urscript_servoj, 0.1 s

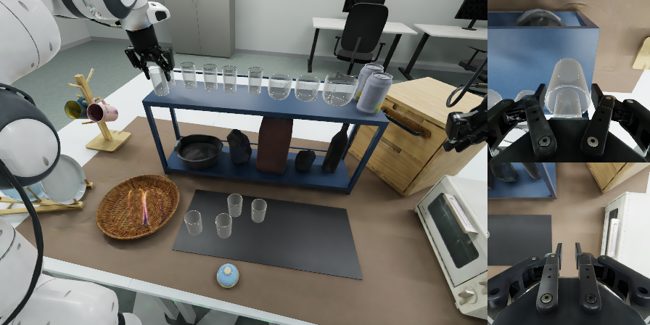R joints 6 -31 -4 -120 -2 103 1, 438 -373 404, 26 2 -97, 5 -100 0, 22. L joints 3 5 -1 -81 1 100 1, 631 444 405, 24 1 -97, -6 100 0, 65. Camera -36 26 700, 72 13 -68, 19 -98 2
servoj([0.1000, -0.5355, -0.0645, -2.0974, -0.0322, 1.8019, 0.0231]) # right
rq_move(192) # right
servoj([0.0440, 0.0861, -0.0223, -1.4196, 0.0158, 1.7377, 0.0095]) # left
rq_move(66) # left

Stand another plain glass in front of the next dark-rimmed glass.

servoj([0.0441, 0.0860, -0.0222, -1.4121, 0.0156, 1.7259, 0.0102]) # left
rq_move(67) # left
